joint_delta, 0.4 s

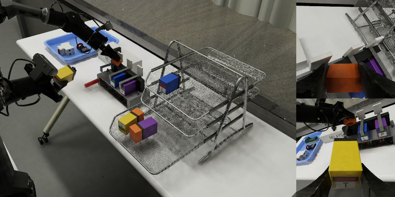R joints 73 90 -42 73 -49 -20, 266 16 177, 87 36 -33, 21 -89 -41, 36. L joints -11 123 -93 -58 34 45, 525 79 138, 53 -58 -62, -42 -81 40, 46. Camera 4 -789 704, 49 63 -61, 79 -61 1

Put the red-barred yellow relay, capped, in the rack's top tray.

R512380617433517627484 L507393579517502470484
